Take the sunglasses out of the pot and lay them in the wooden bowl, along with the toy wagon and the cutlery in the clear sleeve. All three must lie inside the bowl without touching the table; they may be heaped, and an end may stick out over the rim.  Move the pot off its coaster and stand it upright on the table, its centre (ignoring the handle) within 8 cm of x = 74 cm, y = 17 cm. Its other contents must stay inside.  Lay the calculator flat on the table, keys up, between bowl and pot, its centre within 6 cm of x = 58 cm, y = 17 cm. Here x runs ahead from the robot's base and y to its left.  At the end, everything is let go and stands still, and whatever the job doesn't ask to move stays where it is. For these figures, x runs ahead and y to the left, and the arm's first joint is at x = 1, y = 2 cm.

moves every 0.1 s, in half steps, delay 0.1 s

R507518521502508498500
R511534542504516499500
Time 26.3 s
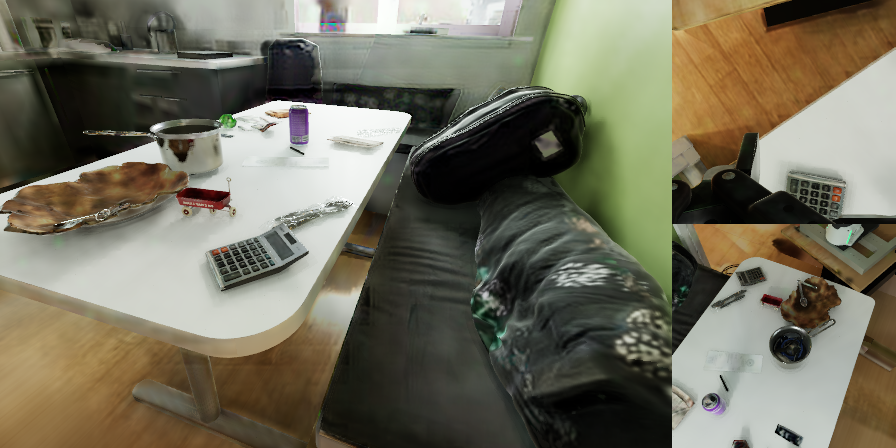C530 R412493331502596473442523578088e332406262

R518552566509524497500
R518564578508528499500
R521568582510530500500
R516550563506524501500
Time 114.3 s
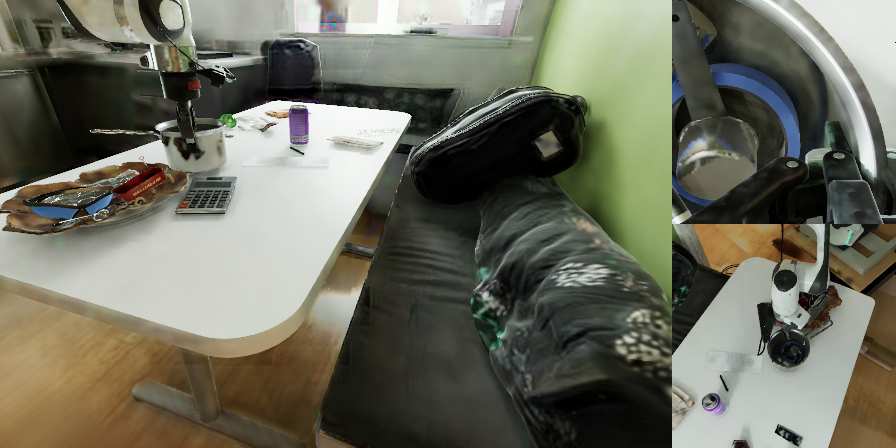C530 R413564443500600501529501404008e396437342

R501440494
R501420496
R500406502
R498396510
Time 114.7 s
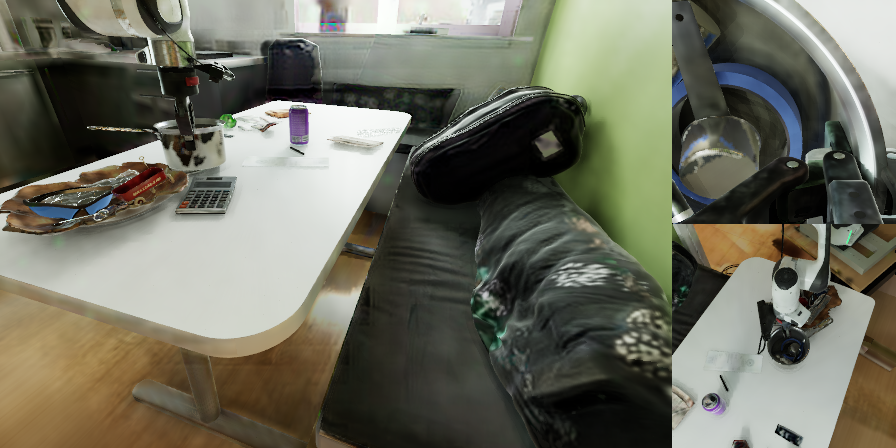C530 R414561441501600498530498405008e395435341

R493412515
R489432514505500505493
R488452514505500507493
R486464514505500509493
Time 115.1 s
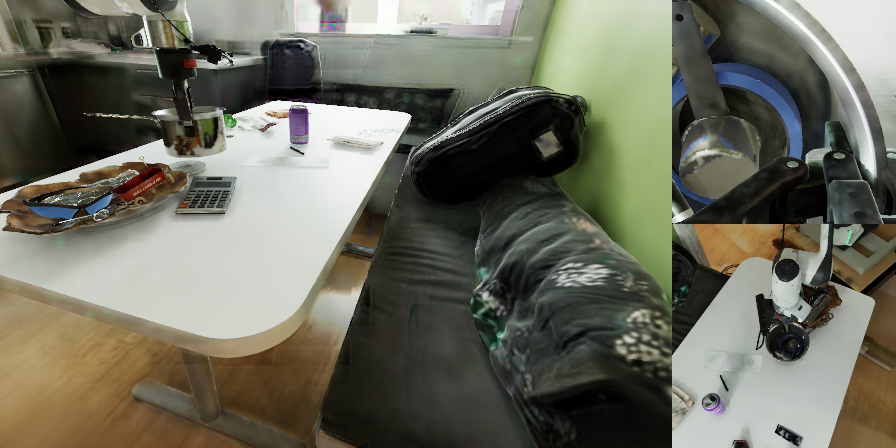C530 R415553441504600498530497405008e394431339

R487468516505500509493
R489466520505500509493
R493466519505500507493
R497472516
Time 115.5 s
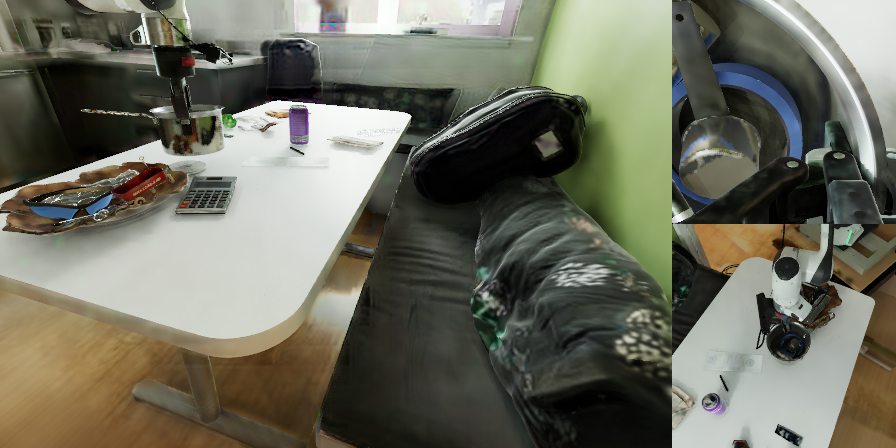C530 R414552441501600498529498404008e394431338

R500482512
R503494509
R501504506
R501508504
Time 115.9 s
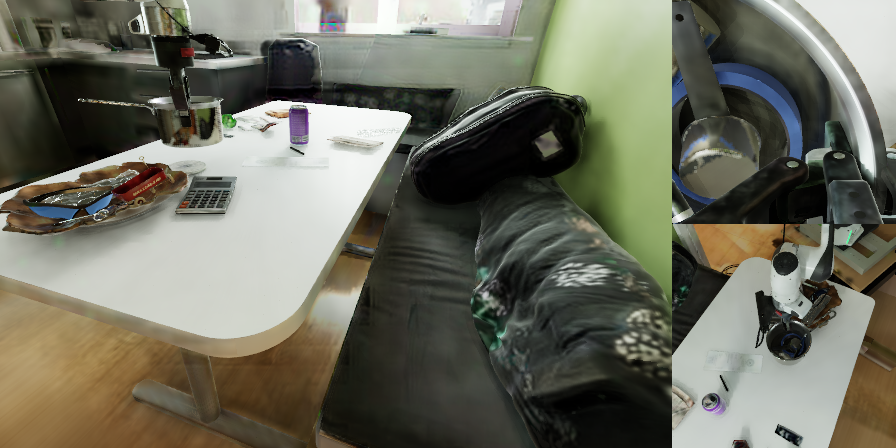C530 R414548442500600500529500404008e394429337

R501508504
R501508504
R501508504
R501508506
R501506506
R501504504
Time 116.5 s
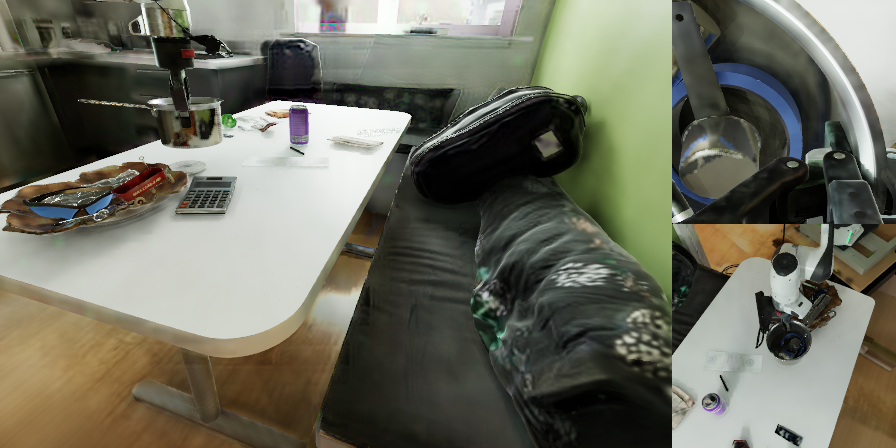C530 R414548442500600499529499404008e394430337

R501502504
hold
hold
hold
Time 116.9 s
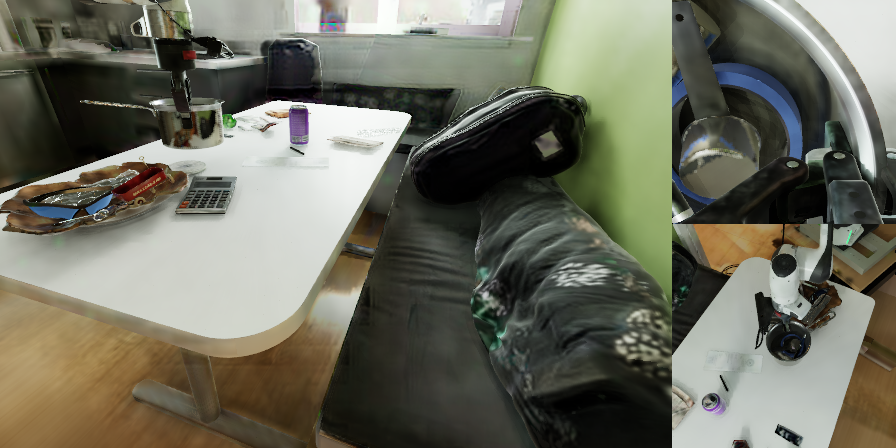C530 R414549443499600500529500404008e394430338

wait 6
R530500491
R556500481
R582500473
R597500467
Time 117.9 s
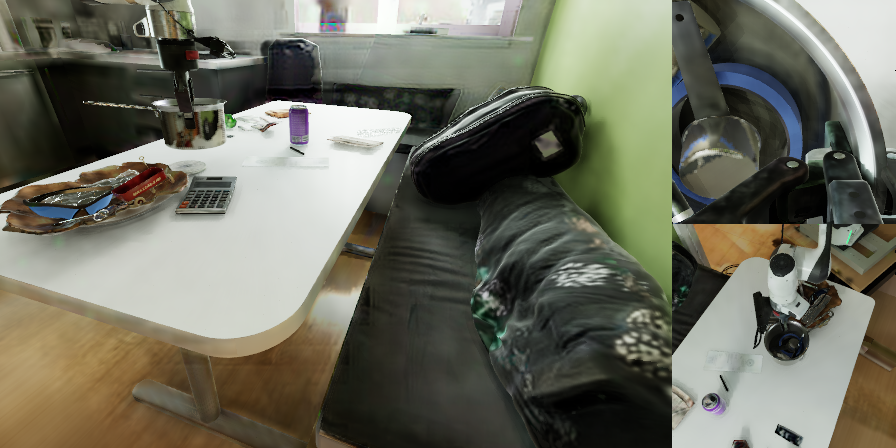C530 R417549442500600499530499405008e395430337

R601498468
R571500477
R566500481
R564502480
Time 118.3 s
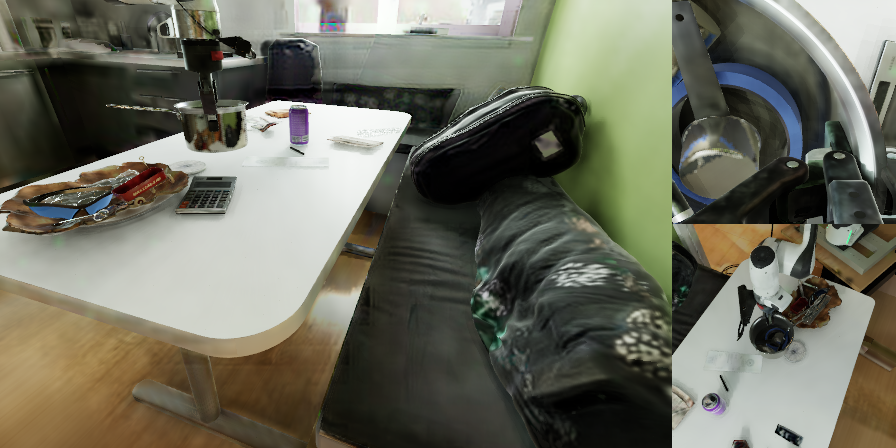C530 R432549437501600500529499404008e399431335

R575504476
R560504480
R567504477
R571504477
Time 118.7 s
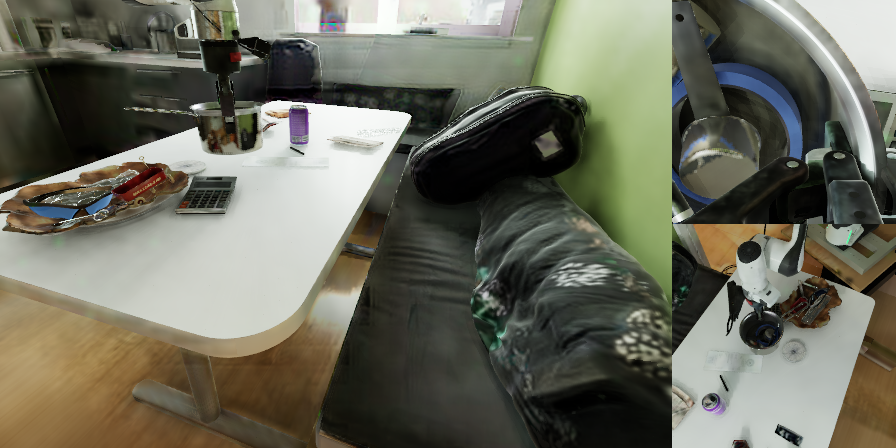C530 R441549434502600500530499404008e402432333

R579502475
R562502480
R566508479
R568512479
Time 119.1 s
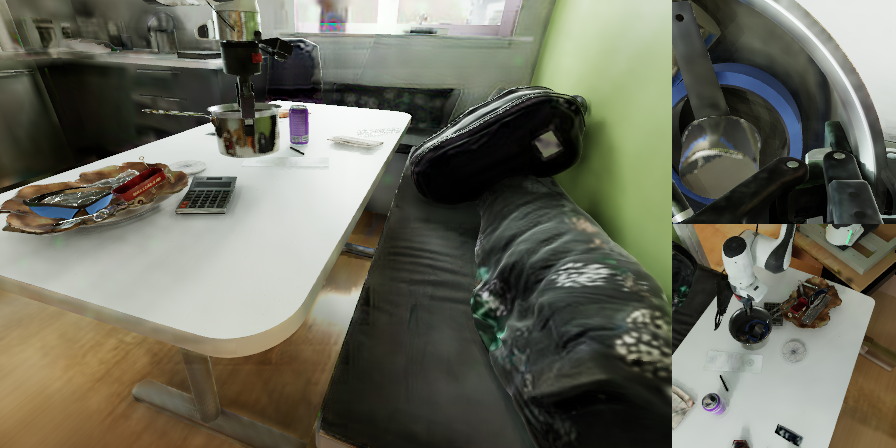C530 R454549430502600500530499405008e406434332

R570516479
R556536483
R536552490
R517560495
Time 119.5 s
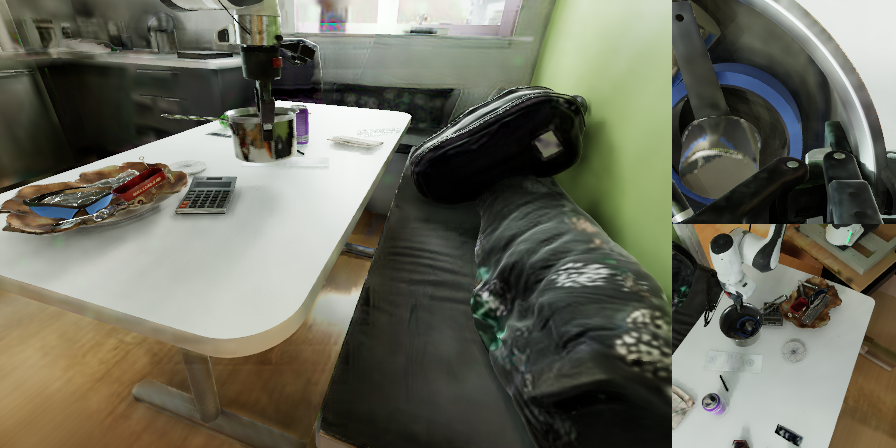C530 R464551426502600499530499404008e410437331

R506560501
R503552507
R505540509
R507532509
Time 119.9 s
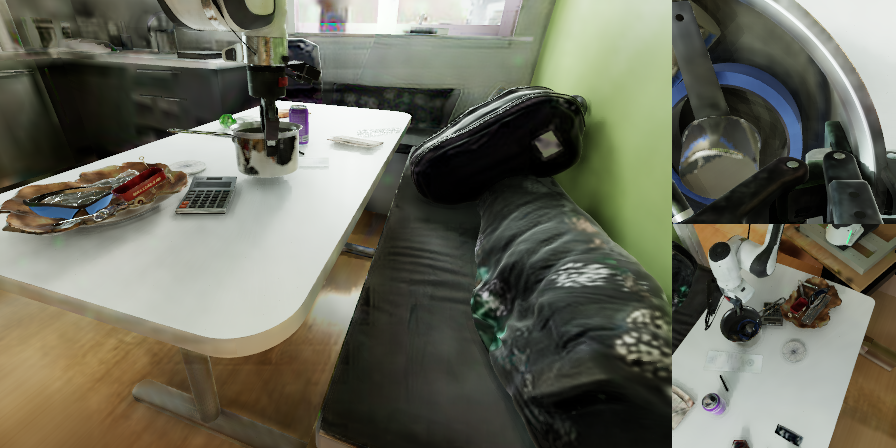C530 R465558425499600498529499404008e412441332

R507522507
R507520505
R505522505
R506524503
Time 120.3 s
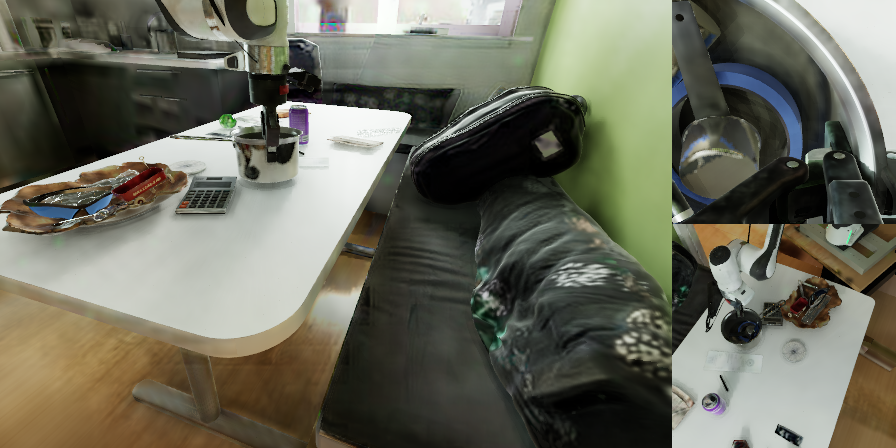C530 R465562426499600499529499404008e413444333

R506526503
R506522503
R508516503
R508510503
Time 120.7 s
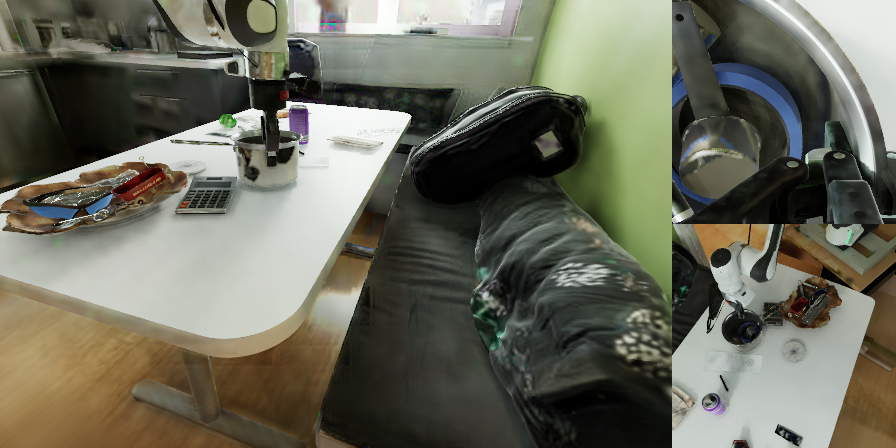C530 R465564426498600499529500404008e413445333

R508508503
R506508503
R506508501
R504506501
R504506501
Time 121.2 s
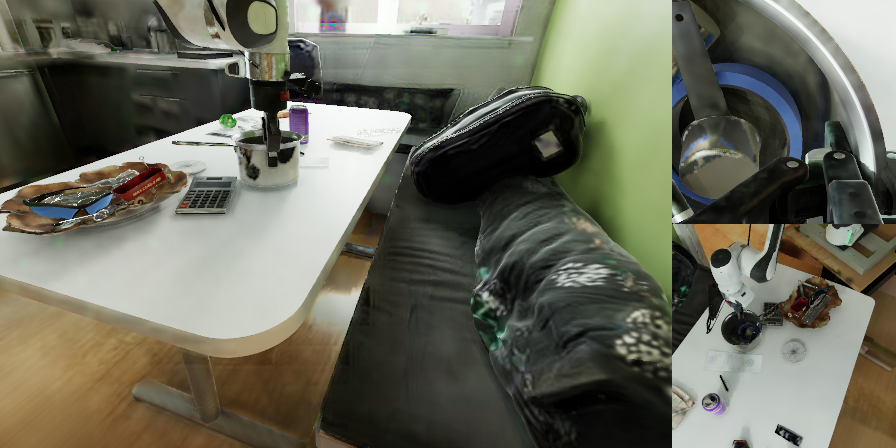C530 R465565426499600500529500404008e413445334

R502506498
R500506498
R500506498
R498506498
R498506498
R498506498
R498506498
R498504498
R498504498
R498504498500500500538
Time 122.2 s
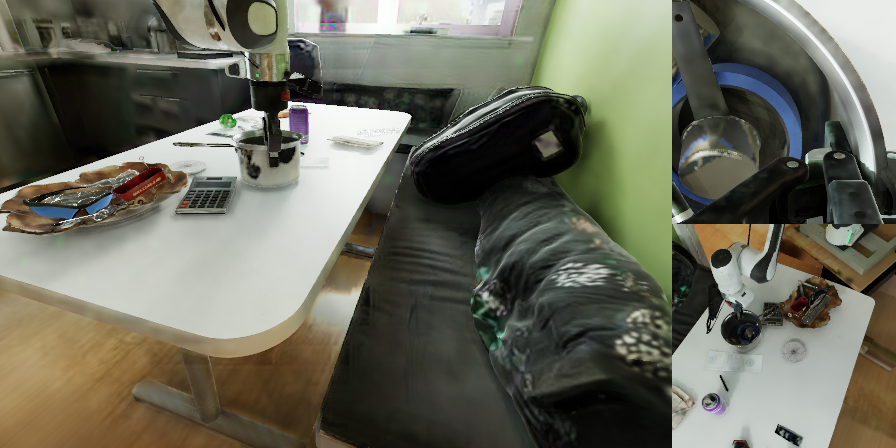C530 R466565427500600500530500405008e413446334

R498504498500500500538
R498504498500500500535
R498502498500500500526
R498500498500500500516
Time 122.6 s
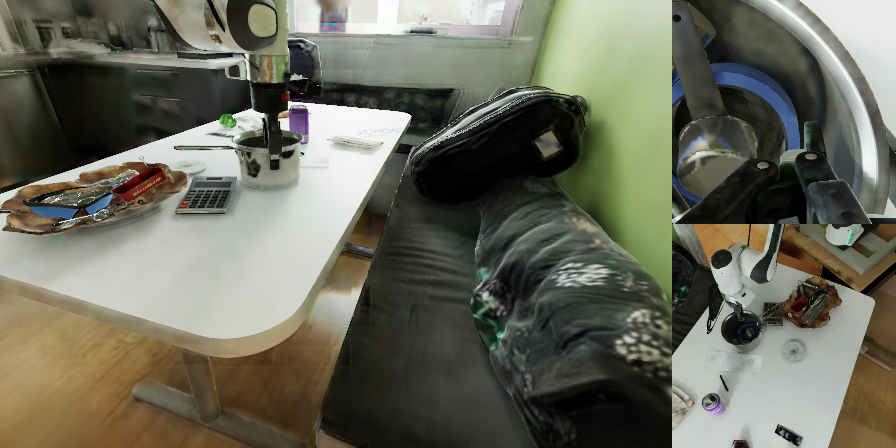C530 R466566427500600500530500405034e414446334

R498498498500500500507
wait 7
R498472498
R498446498
R498404498
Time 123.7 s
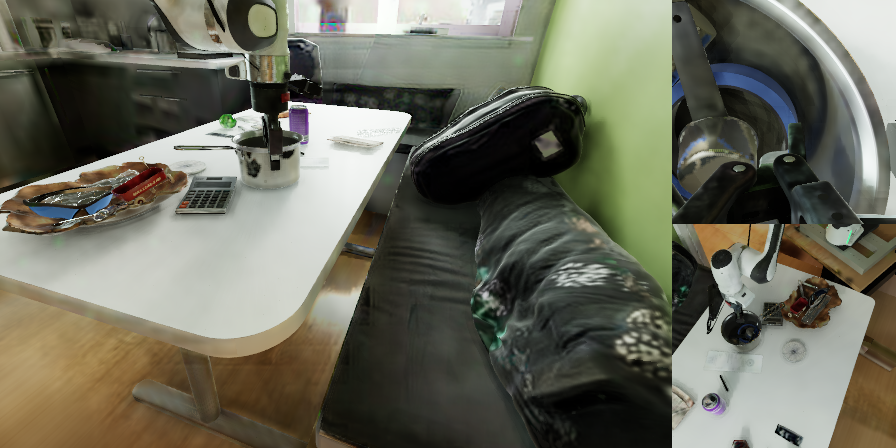C530 R466565427500600500530500405046e413445333

R495368495
R492346489
R486336484495500503500
R483354483495500505500
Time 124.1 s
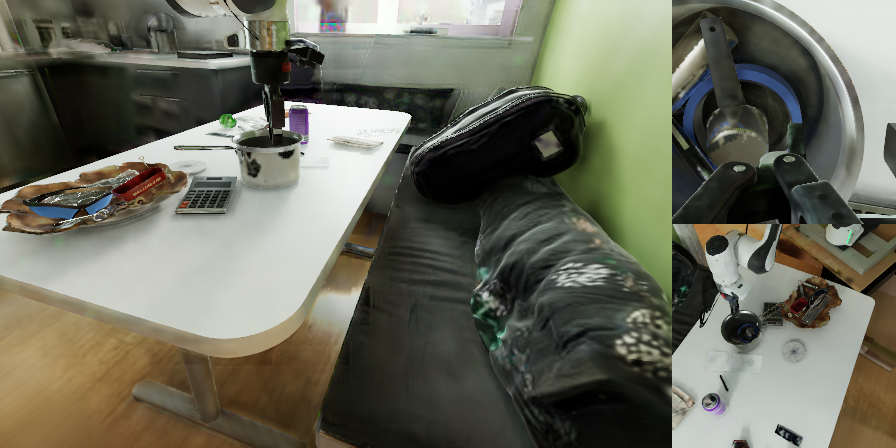C530 R468549428503600501530500405046e411439331

R480378485497500508500
R480424487496500510500
R481462491498500510500
R485486493498498510500
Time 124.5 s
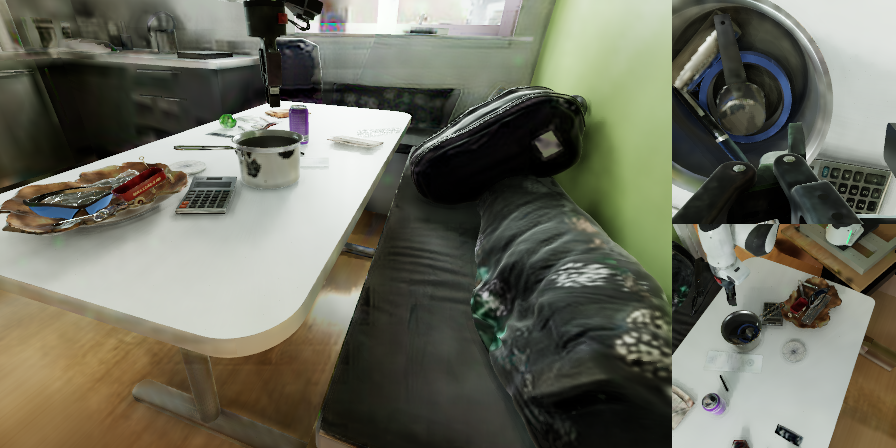C530 R468531427504600500529499404046e407431328

R485496495498498510500
R485498495500498510500
R486498498500498510500
R488496498501498508500
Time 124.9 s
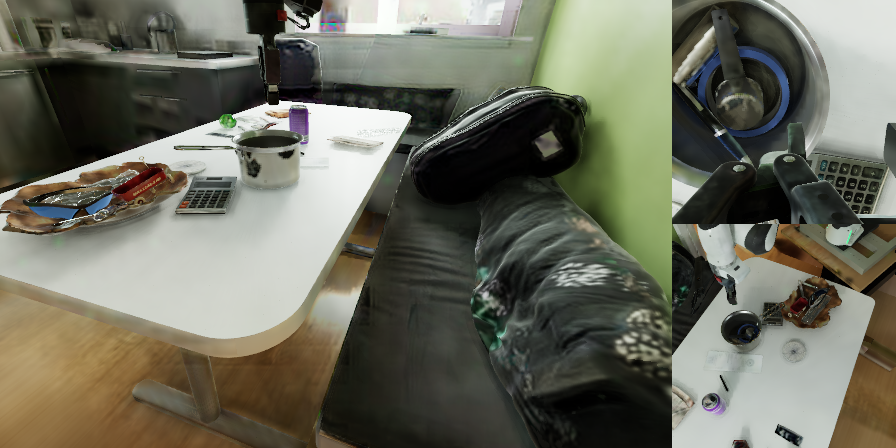C530 R467531427503600500529499404046e407431327

R494496499
R498494502
R500494502
R500496502
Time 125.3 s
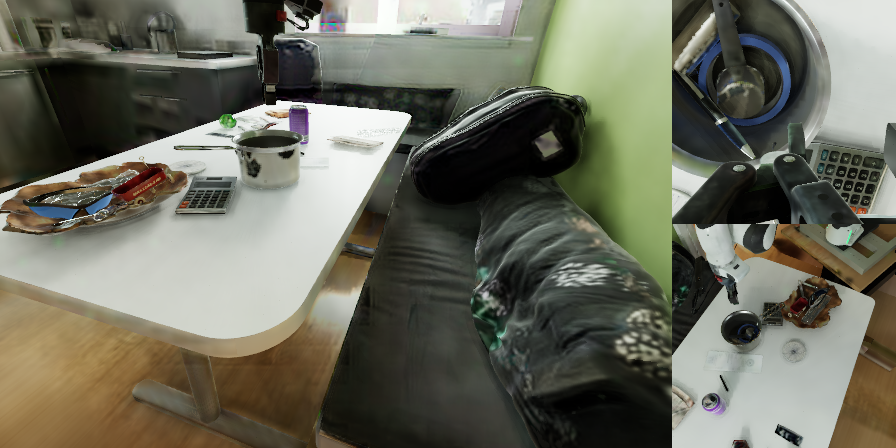C530 R466531426500600500529500404046e407431327

hold
hold
hold
hold
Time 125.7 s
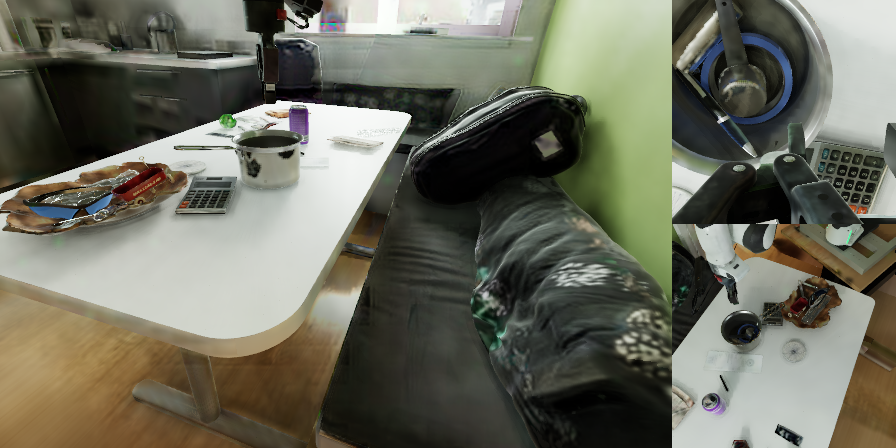C530 R466530426499600500530500405046e407431327

hold
hold
hold
hold
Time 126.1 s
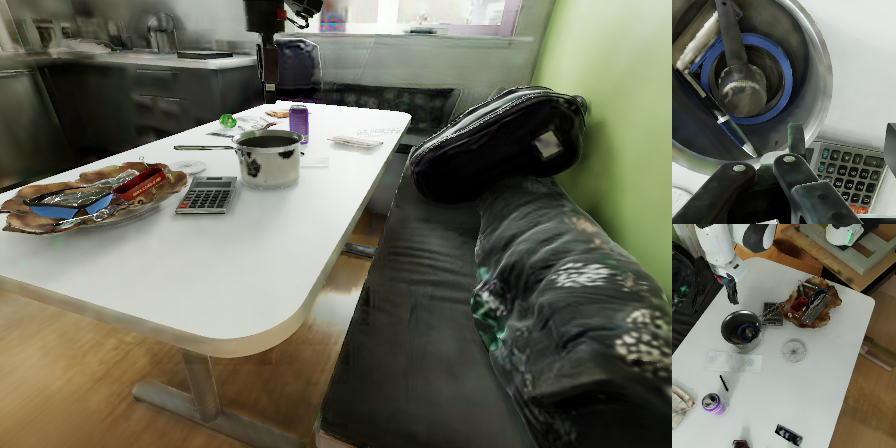C530 R466530426499600500530500405046e407431327

hold
hold
hold
hold
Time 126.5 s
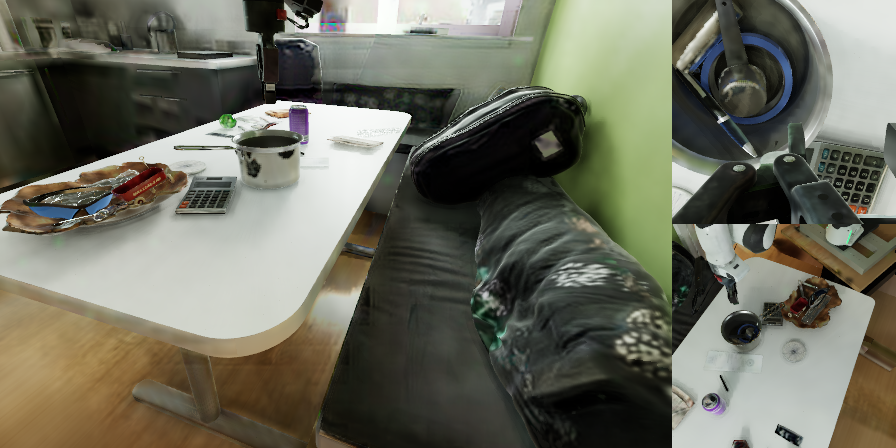C530 R466530426499600500530500405046e407431327

hold
hold
hold
hold
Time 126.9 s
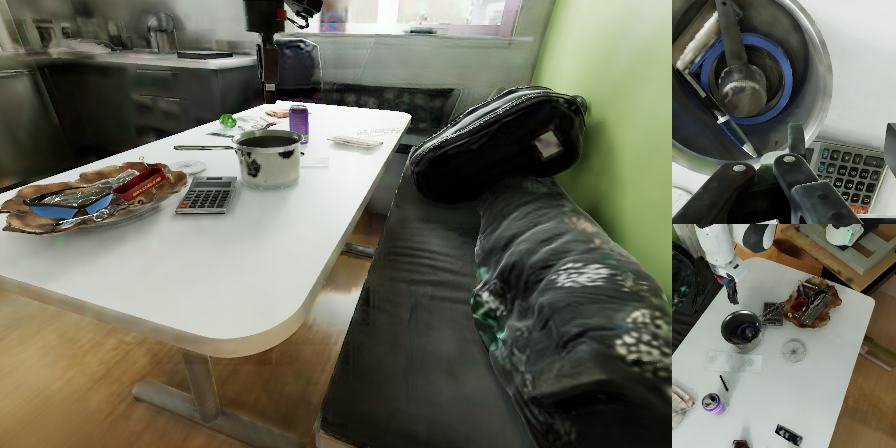C530 R466530426499600500530500405046e407431327

done
